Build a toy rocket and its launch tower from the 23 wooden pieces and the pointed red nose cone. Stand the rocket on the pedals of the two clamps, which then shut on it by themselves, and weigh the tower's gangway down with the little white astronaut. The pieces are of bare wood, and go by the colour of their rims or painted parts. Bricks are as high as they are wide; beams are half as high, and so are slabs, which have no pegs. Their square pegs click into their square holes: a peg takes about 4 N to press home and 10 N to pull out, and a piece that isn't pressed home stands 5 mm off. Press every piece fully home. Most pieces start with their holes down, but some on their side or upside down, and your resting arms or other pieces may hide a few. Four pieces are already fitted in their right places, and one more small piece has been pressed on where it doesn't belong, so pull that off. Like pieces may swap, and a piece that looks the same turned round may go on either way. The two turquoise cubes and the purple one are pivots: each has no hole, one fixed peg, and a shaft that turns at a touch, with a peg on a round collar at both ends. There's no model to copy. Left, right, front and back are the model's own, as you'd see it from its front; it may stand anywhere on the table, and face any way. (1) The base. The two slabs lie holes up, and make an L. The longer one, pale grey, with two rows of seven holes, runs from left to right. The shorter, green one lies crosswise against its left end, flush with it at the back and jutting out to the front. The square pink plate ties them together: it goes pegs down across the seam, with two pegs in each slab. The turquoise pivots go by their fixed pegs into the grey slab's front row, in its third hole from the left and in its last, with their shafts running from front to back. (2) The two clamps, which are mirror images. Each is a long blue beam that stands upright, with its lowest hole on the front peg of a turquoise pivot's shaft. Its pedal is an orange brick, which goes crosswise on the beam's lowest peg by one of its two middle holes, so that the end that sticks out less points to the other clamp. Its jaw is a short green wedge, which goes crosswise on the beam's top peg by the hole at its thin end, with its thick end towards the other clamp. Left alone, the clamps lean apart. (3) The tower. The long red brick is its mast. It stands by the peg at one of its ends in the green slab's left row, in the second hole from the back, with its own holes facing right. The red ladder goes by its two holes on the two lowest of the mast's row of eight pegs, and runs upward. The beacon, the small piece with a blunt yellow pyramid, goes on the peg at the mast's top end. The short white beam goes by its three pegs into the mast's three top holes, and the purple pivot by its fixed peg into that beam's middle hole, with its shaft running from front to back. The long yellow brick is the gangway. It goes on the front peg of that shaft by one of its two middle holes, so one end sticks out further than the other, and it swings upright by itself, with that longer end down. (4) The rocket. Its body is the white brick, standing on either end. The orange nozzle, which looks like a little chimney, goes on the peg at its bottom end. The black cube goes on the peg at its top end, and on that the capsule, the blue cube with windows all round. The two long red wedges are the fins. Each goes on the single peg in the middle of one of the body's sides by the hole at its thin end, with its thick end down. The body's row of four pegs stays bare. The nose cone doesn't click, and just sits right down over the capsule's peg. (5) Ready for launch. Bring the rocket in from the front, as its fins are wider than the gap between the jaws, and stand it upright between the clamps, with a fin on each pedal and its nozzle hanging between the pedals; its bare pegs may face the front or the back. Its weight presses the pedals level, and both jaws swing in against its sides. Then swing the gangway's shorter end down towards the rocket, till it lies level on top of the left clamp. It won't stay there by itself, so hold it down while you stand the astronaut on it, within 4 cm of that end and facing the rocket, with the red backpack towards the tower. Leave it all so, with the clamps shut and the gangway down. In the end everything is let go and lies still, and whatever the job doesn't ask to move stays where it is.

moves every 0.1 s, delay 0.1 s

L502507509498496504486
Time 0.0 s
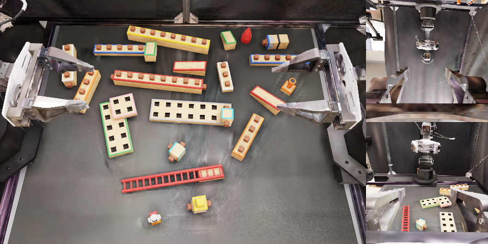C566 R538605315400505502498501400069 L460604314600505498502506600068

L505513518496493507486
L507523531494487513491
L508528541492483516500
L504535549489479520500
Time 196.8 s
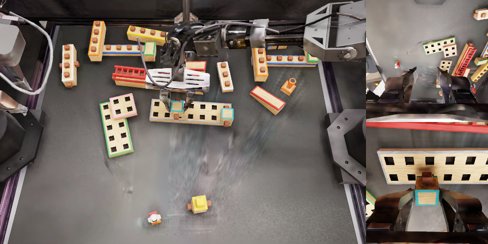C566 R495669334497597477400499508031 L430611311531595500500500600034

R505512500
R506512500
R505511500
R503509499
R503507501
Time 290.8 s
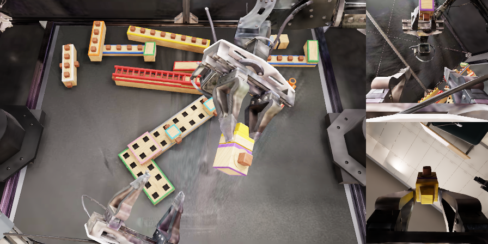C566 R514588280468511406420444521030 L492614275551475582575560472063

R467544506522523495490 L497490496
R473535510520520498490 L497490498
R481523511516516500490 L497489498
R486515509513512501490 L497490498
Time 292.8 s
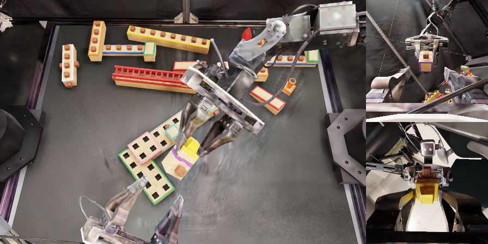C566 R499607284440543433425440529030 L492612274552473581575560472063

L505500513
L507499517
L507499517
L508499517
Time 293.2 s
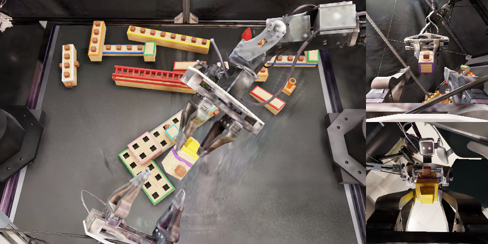C566 R499607284440543433425440529030 L493611276552474581575560472063

L507499516499499499500
L505499512
L505499511
L506499511
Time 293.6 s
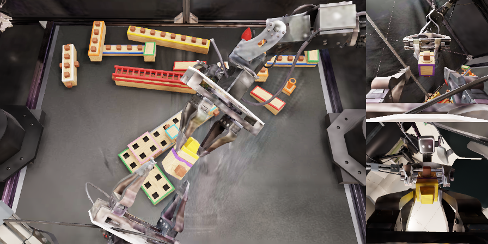C566 R499607284440543433425440529030 L494611280552474582575560471063

L507499512
L506499512
L504500509
L503500507
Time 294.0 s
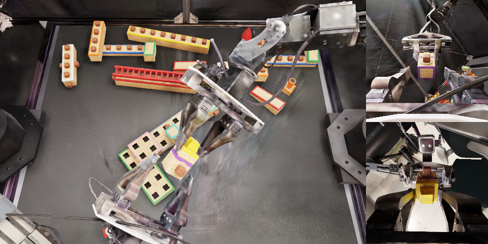C566 R499607284440543433425440529030 L496610282552474582575560471063

L503501505
L502501505
L502501505
L502501505
L502501504
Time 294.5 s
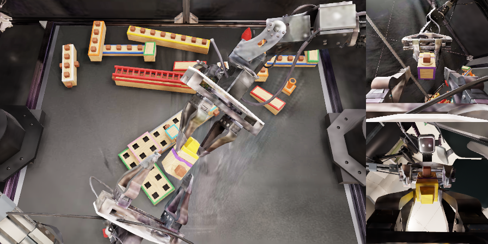C566 R499607284440543433425440529030 L496610283552474582575559471063

L501500502
hold
hold
hold
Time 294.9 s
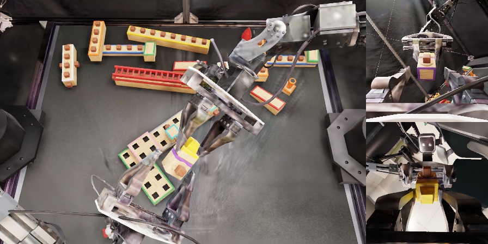C566 R499607284440543433425440529030 L496610284551474582575559472063

L500501500499500500460
L500501500500500500460
L500500500500500500460
L500501501500499500470
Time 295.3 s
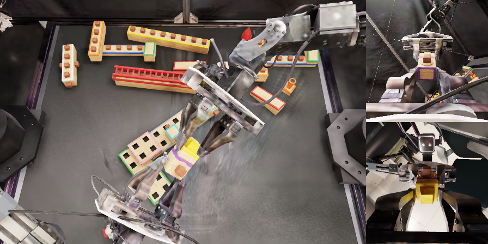C566 R499607284440543433425440529030 L496610284551474582576559472031

L501501500500500500470
L501501500499500500470
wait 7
R500499501 L500501498
R499499502 L499502496500501501490
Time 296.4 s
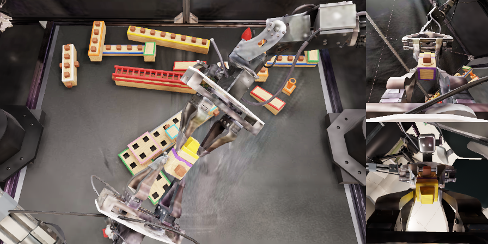C566 R499607284440543433425440529030 L496610284551475582576559471031

R499499504501501501490 L499503494
R499497504 L498502493
R499497505 L497503491501502501490
R499496506 L497504490
R498495508500502501490 L497505488502503502490
R498494508 L496505487501503502490
R498494509501502502490 L496505485501504501490
R498494510500503502490 L495506482502504501490
R498493512501503502490 L494506480502504502490
R498492513501503502490 L494508479502505502490
R498491514501503503490 L494507477501505502490
R497490515500504503490 L493508475502506502490
R497490516500504503490 L493509473502506502490
R497489517500504503490 L492508471502507502490
R497490517500504503490 L492509471502507502490
R497489517500504503490 L492508472502507502490
R497490518500504503490 L492509472502507503490
R497490517500504503490 L492508471501507502490
R497489517500505503490 L492509472502507502490
R497489517500504503490 L492509471502507502490
R497490517500504503490 L492508472502506503490
R497490517500504503490 L492509472502507503490
R497489517500504503490 L492509472502507502490
R497489517500504503490 L492509472501507502490
R497489517500505503490 L492509472502507502490
R497490518500505502490 L492509472502507502490
R497489517500505503490 L492509472502507502490
R497490517500504502490 L492508472501507502490
R497490518500504503490 L491509471502507502490
R496489518500505503490 L491509470502507502490
R496489519500505503490 L491510468502507503490
R496488520500505503490 L491510467502508503490
R496487520500505503490 L490510466502508503490
R496488520500505503490 L490511466502508503490
R496488520500505503490 L490511465502508503490
R497488520500505503490 L489511464502509503490
R496487520500505503490 L489512463502509503490
R496487520500505503490 L489512461502509503490
R496487520500505503490 L489511461502509503490
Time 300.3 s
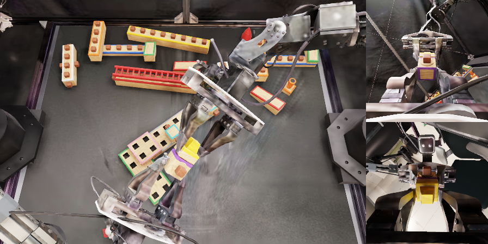C566 R500607284440543433425440528030 L496611282551475582575560471031

R494489520500506503490 L492509469502508503490
R497493509500503502490 L496504487502503501490
R499496501 L499503495
R500498500 L498503494502501501490
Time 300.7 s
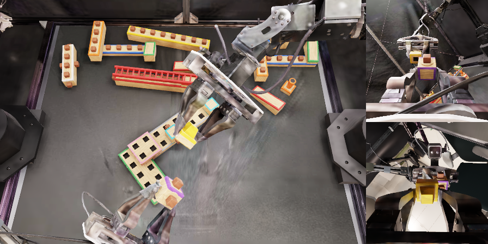C566 R498604290435542436428438532030 L493614273558477578571561465031

L498502493
L498501493
L498501495
L498501495
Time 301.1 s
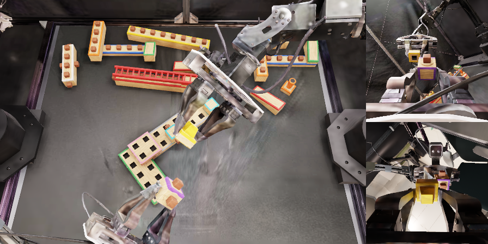C566 R498604290435542436429438532030 L493614273558477578571562466031

L498500494
L498501495
L499500495
L499499496
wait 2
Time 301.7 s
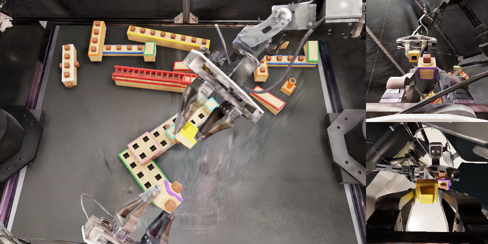C566 R498604290435542436429438532030 L493614272559476577570562466031

hold
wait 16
L494495509496499499490
L487490518491497497490
L474481531484494494490
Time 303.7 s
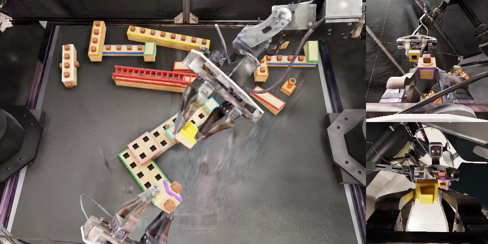C566 R498604290435541436429438532030 L492614272558477578571561465031

L466476541480491492490
R500510492504495498490 L455476549477488491490
R499521485509491496490 L448479555475486490490
R499539474516484493490 L444484559472483489490
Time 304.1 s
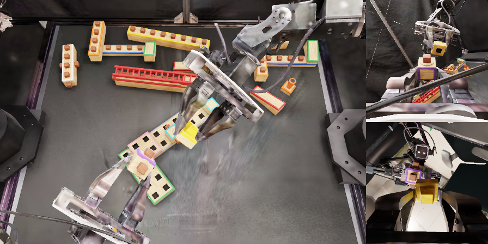C566 R498605289437544436428437528030 L480607285549492587580545459031

R499553466520479490490 L443489560470482487490
R502565465525474489490 L449496558469479485490
R504572467529472488490 L454500554469478483490
R506574471532471489490 L458504549470477483490
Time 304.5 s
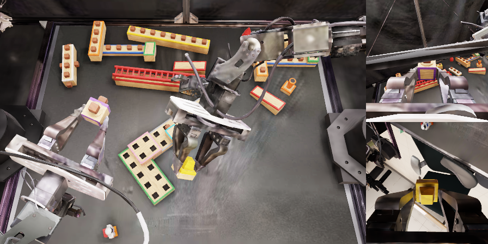C566 R499622279459566437419442492030 L462603304531520593593514466031

R507574476533471489490 L459506543471476482490
R505571483534472491490 L460507535471476481490
R505568486535472493490 L461509529472476481490
R502563491534474495490 L461509522472475480490
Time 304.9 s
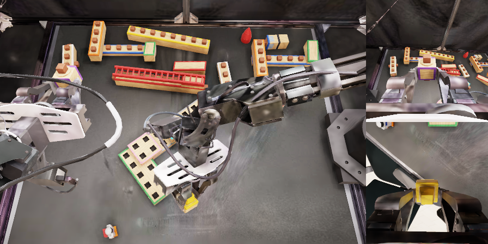C566 R501646271488590459425464444031 L449603318514548587598483494031

R500556494533476496490 L461511517473474480490
R498553498527482498490 L462511511473474481490
R497550499522486499490 L463511507474474481490
R497541500515491500490 L465510502474474481490
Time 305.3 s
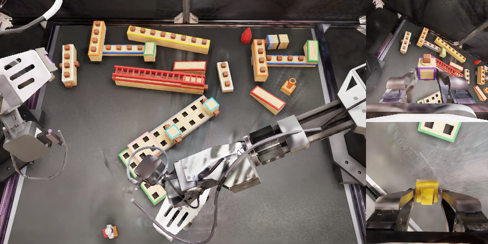C566 R502665268499600491444492417031 L435605324506573568587463532031

R497534501510495500490 L466510498474474481490
R498520501505498500490 L470510492474473481490
R498510501 L474510488474473482490
R499503501 L486513482473473483490
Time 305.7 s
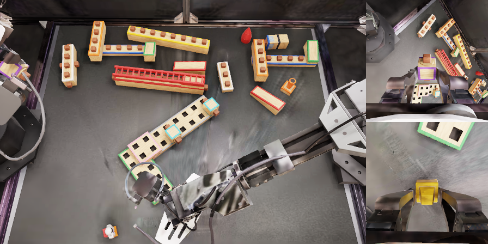C566 R501675269500600501450501413031 L424606323509590543560460569031

R499502500 L497515478473473484490
R499503500 L510515477474474485490
R499502500 L518514478475476487490
R500502500 L520511482479479489490
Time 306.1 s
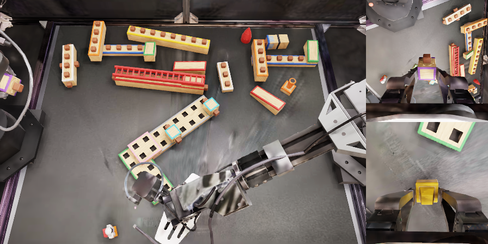C566 R501675269500600502450502413031 L423609316521596517526478594031

L519509485482481491490
R501502499 L516508488486485494490
L513507491489488495490
L509507494493493498490
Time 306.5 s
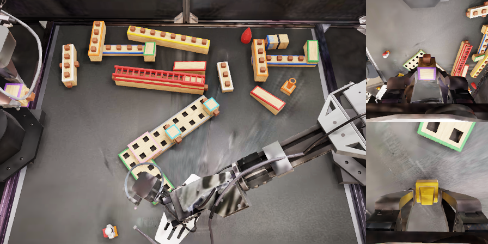C566 R501675269500600502450502413031 L428610312531595503505495600031

L505507497496496501490
L503507498498498502490
L503507498499498502490
L503507499499498502490
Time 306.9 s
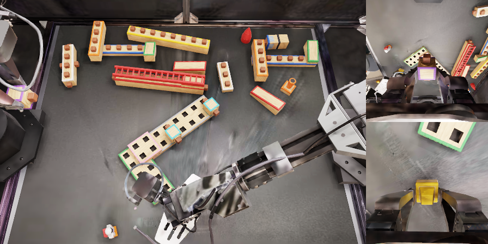C566 R501675269499600503450502413031 L429609311534594500501499600031

L502507498499499503490
L502505498
L502504500
hold
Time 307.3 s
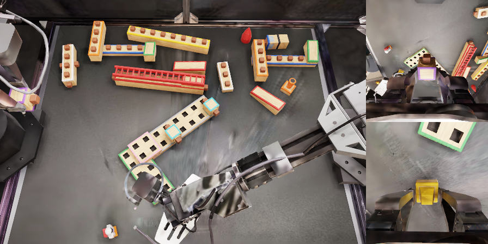C566 R500675269499600502450502413031 L430611311532595500501500600031

hold
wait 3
R500502500
R501504500
R501506500
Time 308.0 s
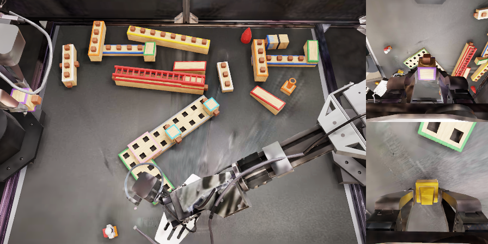C566 R500676269499600502450502413031 L430611311531595500500500600031

R501506500
R501507500
R501508501
R502509500
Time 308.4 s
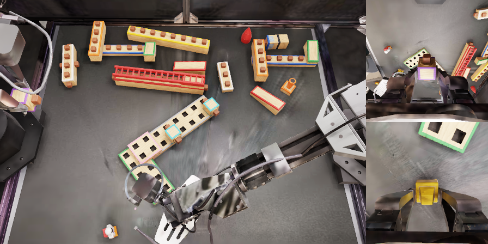C566 R500677269499600502450501413031 L430611311531595500500500600031

R502509500
R502509500
R502508501
R502506501
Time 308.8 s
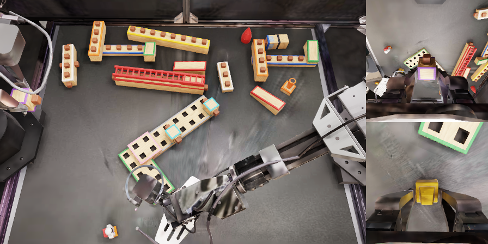C566 R500679269499600502450501413031 L430611311531595500500500600031

R500500500
hold
R500499500
hold
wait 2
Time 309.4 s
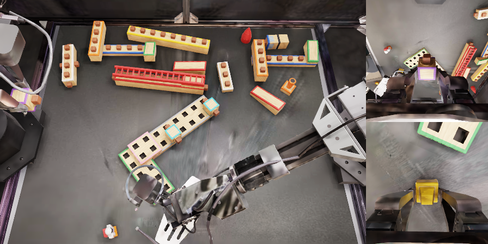C566 R500679269500600503450502413031 L430611311531595500500500600031

R499499500500500500524
R499500500500500500524
R499500500500500501520
hold
hold
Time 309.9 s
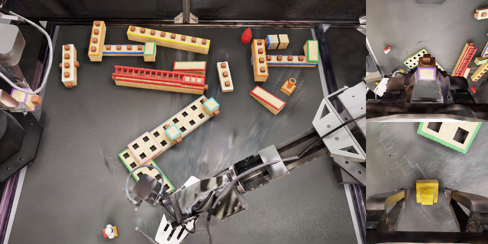C566 R500679269499600503450502413054 L430611311531595500500500600031

hold
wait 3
R501488500
R502477500
R498462510499502500500
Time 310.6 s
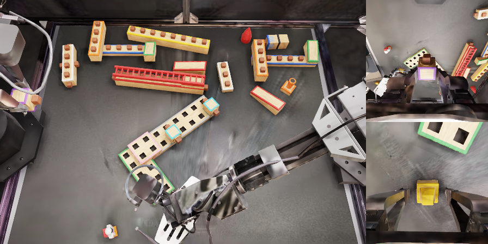C566 R501679269500600503450503414054 L430611311531595500500500600031

R493451520499505502500
R488457543498511503500
R485467565498515503500
R489475579498518503500
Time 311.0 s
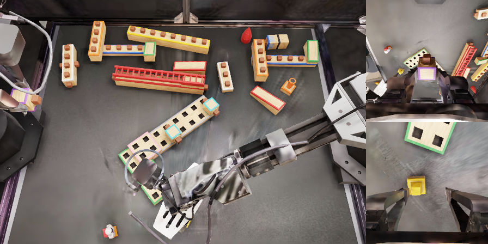C566 R500669277501600503444503417054 L430611311531595500500500600031

R495481582499518501500
R501481579499518502500
R506482576499517501500
R511482576499517502500
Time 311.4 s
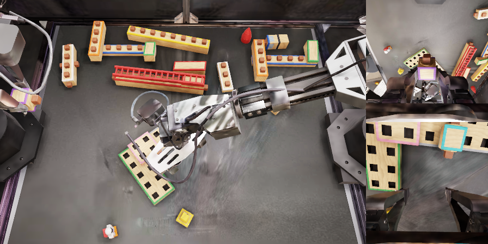C566 R499664304502600502427502432054 L430611311531595500500500600031

R516484576499518501500
R521484575499518502500
R525484574499518502500
R530484571500519502500
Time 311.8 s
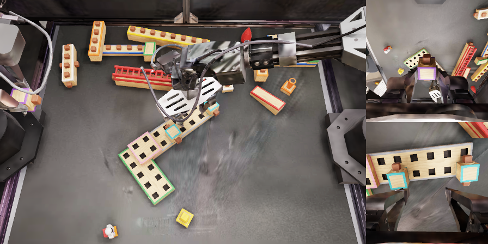C566 R505661329502600501414502449054 L430611311531595500500500600031

R533485569500519501500
R538485566500519501500
R542486564499519501500
R543494557499518501500
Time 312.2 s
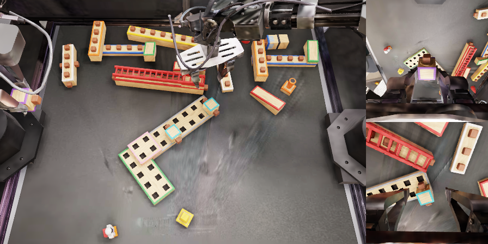C566 R517658353502600500405502470054 L430611311531595500500500600031

R541502550500516502500
R526518530500510502500
R512529514500505501500
R503530503
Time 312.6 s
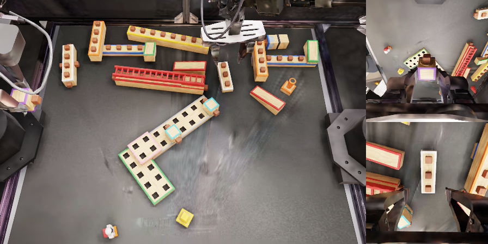C566 R529661368500600500401500487054 L430611311531595500500500600031

R501530500
R501520500
R502511500
R502506500
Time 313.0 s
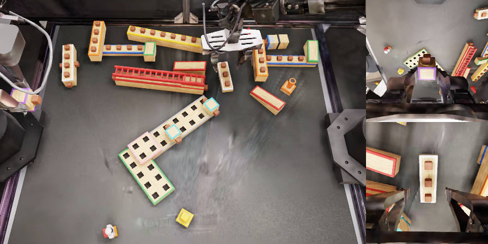C566 R529668368500600500401500488054 L430611311531595500500500600031

R502505500
R502505500
R502505500
R502503500
